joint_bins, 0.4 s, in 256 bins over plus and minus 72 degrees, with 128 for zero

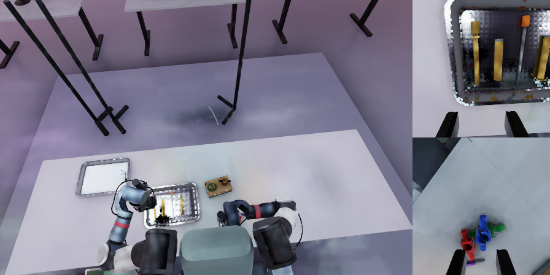R joints -47 -41 68 -135 -35 101 -130, 134 -92 110, 0 0 -100, 72 69 0, 29. L joints -13 53 10 -120 57 103 65, 266 352 170, 3 -6 -100, 3 -100 6, 45. Camera -94 23 1422, 53 -3 -85, -9 -100 -2

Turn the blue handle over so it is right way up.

129 130 132 138 133 120 125 163 128 128 128 128 128 128 128 255
